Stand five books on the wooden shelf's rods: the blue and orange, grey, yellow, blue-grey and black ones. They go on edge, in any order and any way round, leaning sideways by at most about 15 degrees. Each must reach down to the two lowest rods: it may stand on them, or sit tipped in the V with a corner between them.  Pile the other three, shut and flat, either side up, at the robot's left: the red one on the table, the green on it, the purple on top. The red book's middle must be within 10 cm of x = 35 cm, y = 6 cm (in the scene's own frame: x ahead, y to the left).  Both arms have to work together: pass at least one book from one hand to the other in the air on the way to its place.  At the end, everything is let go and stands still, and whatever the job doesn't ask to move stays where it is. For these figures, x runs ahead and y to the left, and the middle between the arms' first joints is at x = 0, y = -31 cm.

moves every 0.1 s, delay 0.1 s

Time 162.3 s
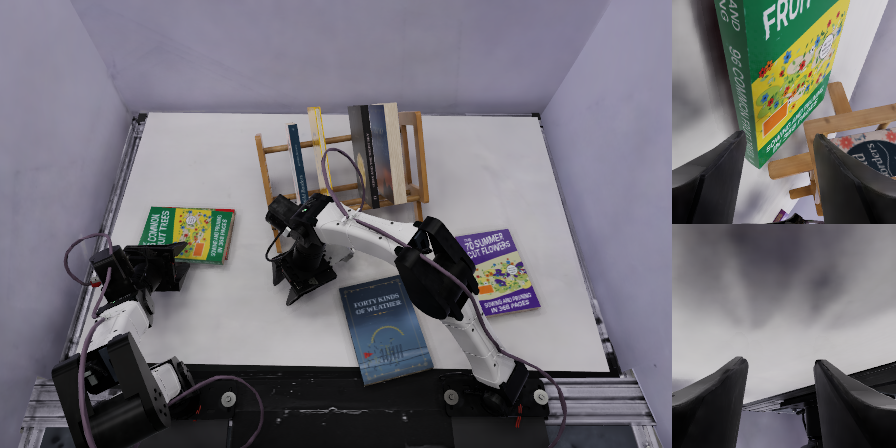C560 R472733343481597486556499417050 L415725364504560580502420560049

L497495498498500503500
L497496500498500503500
L496496501499500503500
L495496501499500503500
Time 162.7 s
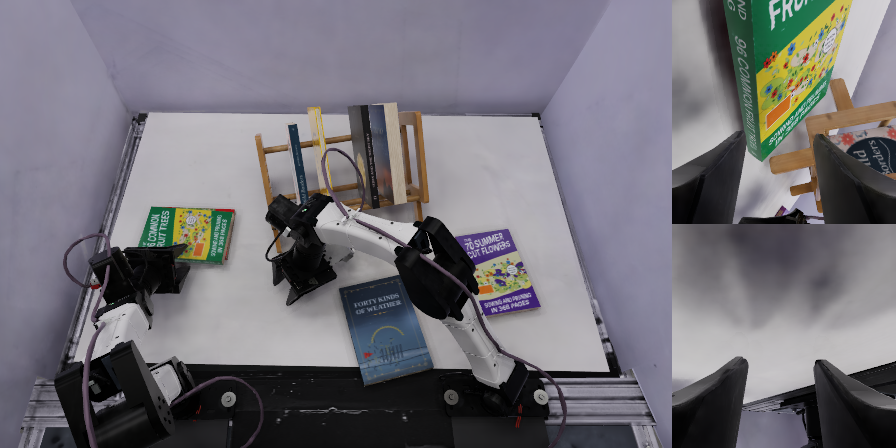C560 R472733343481597486556499417050 L415725363505561579502421561049

L495496502500500503500
L495496502
L497498501
L498499500
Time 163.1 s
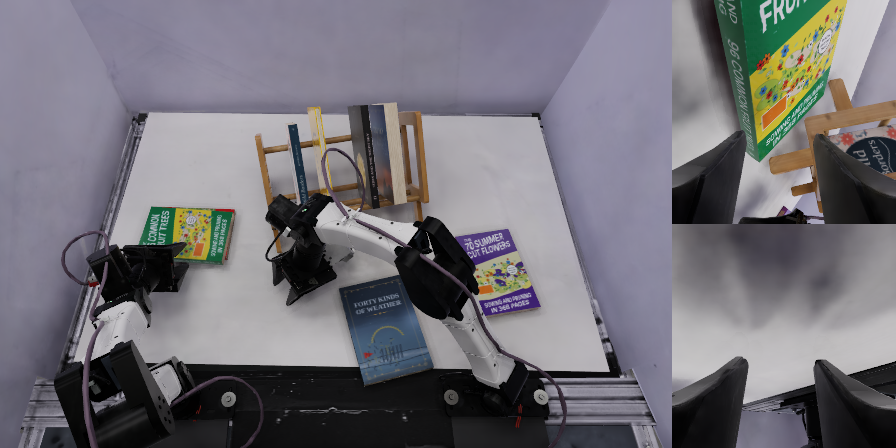C560 R472733343481597486556499417050 L414724363504561579504421561049

L498500499
L498500500
L498500500
hold
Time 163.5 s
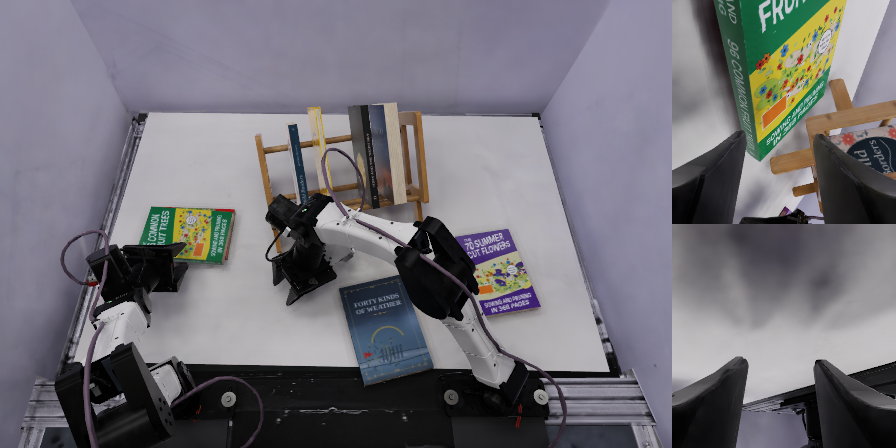C560 R472733343481597486556499417050 L414724363504561579504421561049

hold
hold
hold
R514498494500501499500 L503495498501502500500
R527496488499503497500 L507489495501505500500
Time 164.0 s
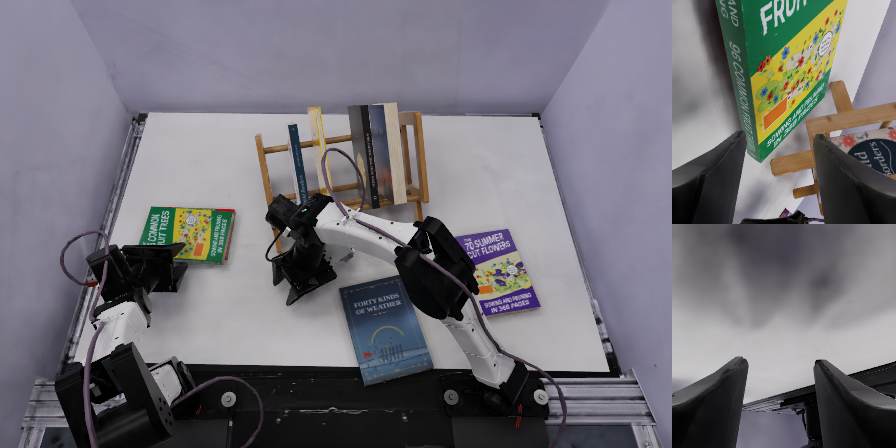C560 R472733343481597485556498417050 L414724363503561579504421561049

R541494483499504496500 L510485492502508500500
R531484488501504500500 L511487493502508499500
R528476494504505502500 L520494490501511497500
R529477496504506503500 L529500488499514496500
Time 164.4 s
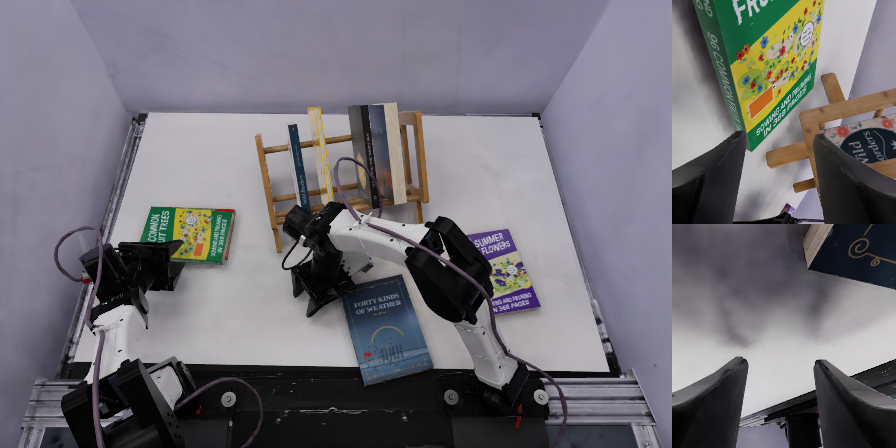C560 R484734338487598482553492416050 L415719362505559581508419558049

R538483492503507501500 L536500486500516496500
R531487494502506500500 L532500489500514497500
R532487497503506500500 L540504487500516496491
R533487498503505501500 L546510484498518495491
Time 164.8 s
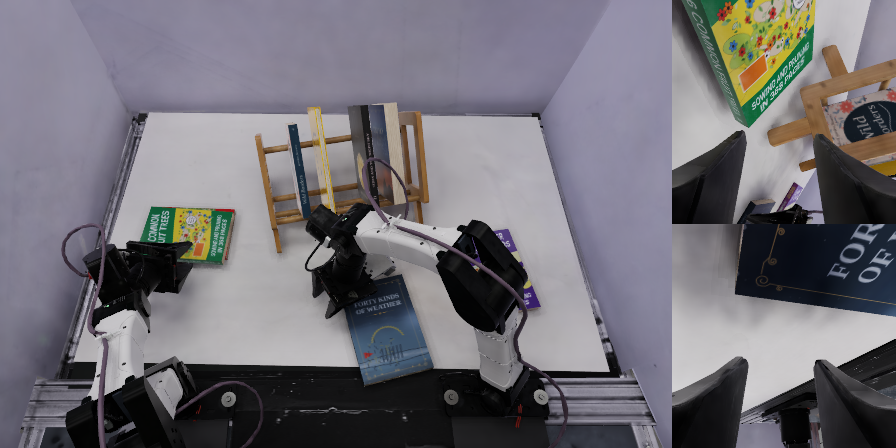C560 R493731336487598484549492413050 L420716360513557581514418556048

R543489495502506499500 L553514481498520495493
R544487497503506500500 L556518477497521494490
R540486498504505500500 L555521474496520494490
R540489496504503500500 L554520475496519494493
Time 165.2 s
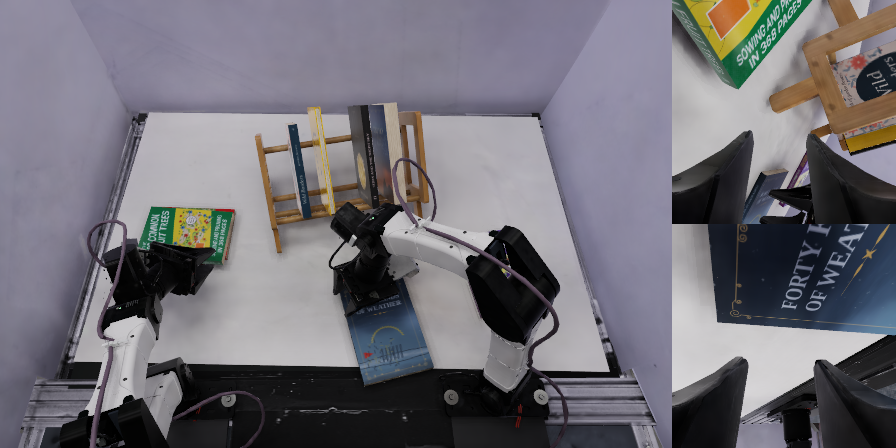C560 R506728335486598487541493409050 L436717356530556578524417550032

R529493496 L539517480496514494500
R529495496502501499500 L538515481497513494492
R530495496502501499500 L537514482498513495492
R537495494501501499500 L546514478499516495493
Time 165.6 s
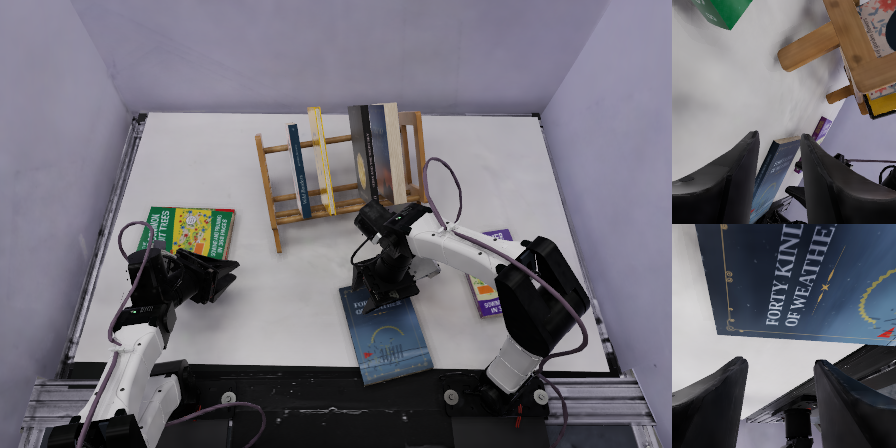C560 R515727336486598489538496408050 L447720351543556571530417547024

R531494494 L535512482499512496500
R530494493502500499500 L532511484499510496491
R530496491501500499500 L532511484499510496492
R536498489501501498500 L540513480499514497494
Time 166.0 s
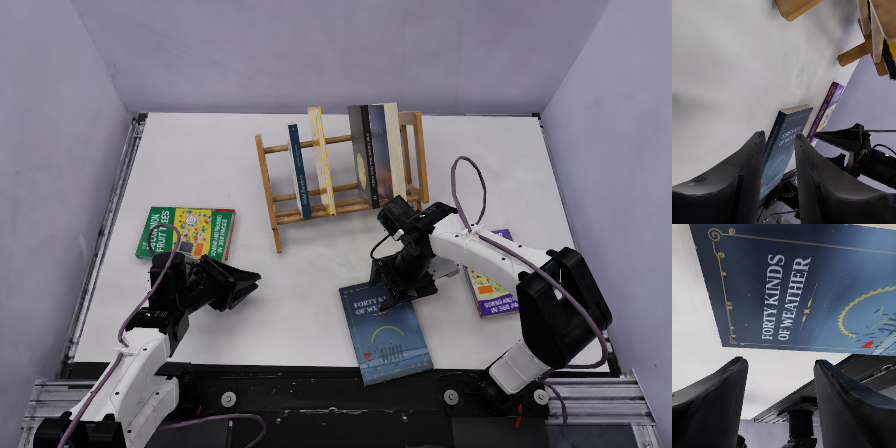C560 R523725336485599492535498406050 L459721346554554564535416542016

R539498491501502498500 L544516475498516497493
R538498491502502498500 L542515476499515497493
R535500489 L540513477499514497495
R533504488500501498500 L539512477500515497500
